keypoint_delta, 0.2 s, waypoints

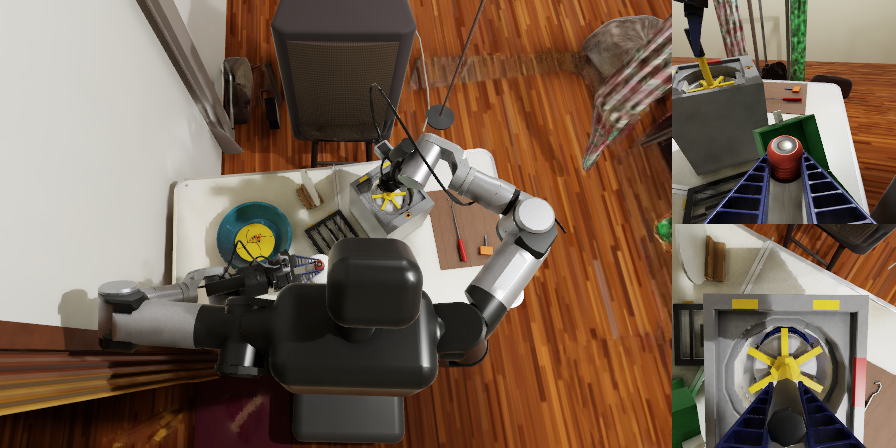R 156 1105 491, -18 94 28, 81 -2 59, 22. L -56 1122 242, 94 19 28, 28 1 -96, 26. Camera 1403, -1 95 31, 100 1 0

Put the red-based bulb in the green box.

R496499495526500522492500492 L515499496497499497516500449
